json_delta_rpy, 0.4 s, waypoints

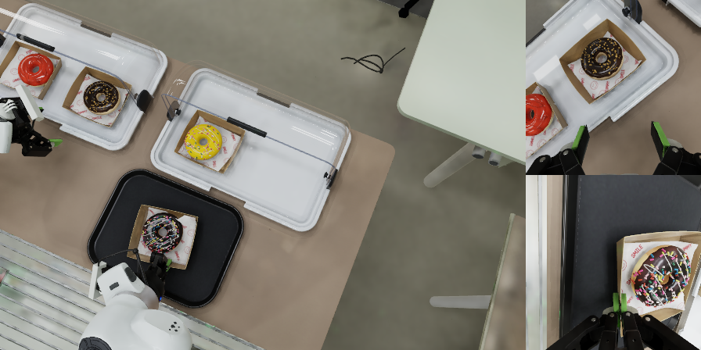R 278 -178 33, 45 9 -89, 87 17 46, 5. L 471 215 88, 44 -19 -88, -57 -81 -11, 88. Camera 348 -407 1064, 21 9 -97, 39 -92 0

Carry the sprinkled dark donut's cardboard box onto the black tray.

{"right": {"position": {"x": 2.3, "y": 0.8, "z": -4.3}, "rotation": {"roll": 0.2, "pitch": -0.7, "yaw": -0.1}, "grip": 0.23}}
